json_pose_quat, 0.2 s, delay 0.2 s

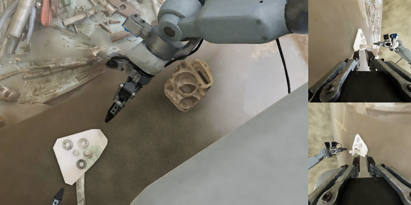R 282 47 60, -24 80 -55, 27 -49 -83, 17. L 195 234 58, 52 -72 -45, 14 -45 88, 17. Camera 110 36 1178, 13 -8 -99, -55 -84 0
{"right": {"position": [0.282, 0.047, 0.060], "rotation": [0.472, -0.862, -0.180, 0.043], "gripper": 0.017}, "left": {"position": [0.195, 0.234, 0.058], "rotation": [0.484, 0.829, 0.201, 0.197], "gripper": 0.017}}

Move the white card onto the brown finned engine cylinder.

{"right": {"position": [0.284, 0.055, 0.046], "rotation": [0.494, -0.846, -0.184, 0.082]}, "left": {"position": [0.191, 0.234, 0.046], "rotation": [0.513, 0.813, 0.217, 0.172]}}
